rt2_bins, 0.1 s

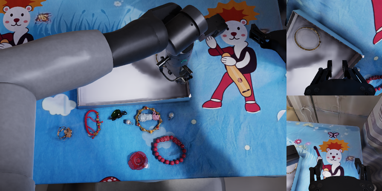R 476 -239 213, 82 8 -56, 12 -99 3, 72. L 419 -33 66, 2 -4 -100, -79 -61 1, 22. Camera 115 59 906, 29 -1 -96, -3 -100 0

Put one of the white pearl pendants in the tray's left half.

0 128 128 128 128 128 128 0 118 129 128 126 125 137 175
